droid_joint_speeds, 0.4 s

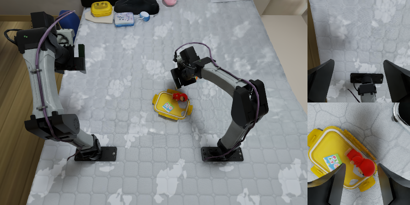R joints 27 101 77 -39 -4 4, 346 -117 105, 37 26 -89, 43 -90 -9, 56. L joints 12 88 112 -88 4 10, 279 362 313, 46 2 -89, 2 -100 -1, 87. Camera -169 36 889, 46 -1 -89, 0 -100 1

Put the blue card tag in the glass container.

[0.34, -0.20, -0.28, 0.18, 0.06, -0.08, 0.35, 0.00, 0.00, 0.00, 0.00, 0.00, 0.00, 0.00]
